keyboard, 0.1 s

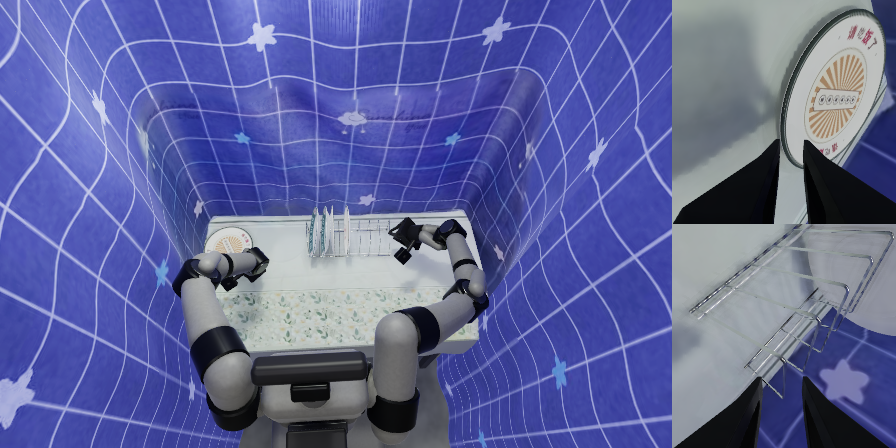R 194 1156 661, -60 71 37, -65 -70 29, 27. L -328 1226 589, -44 76 47, -54 -65 53, 16. Camera 1270, 0 85 52, 100 0 0

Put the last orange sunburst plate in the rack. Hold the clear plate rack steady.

R> a1 f1 w1 L> a1 f1 s1
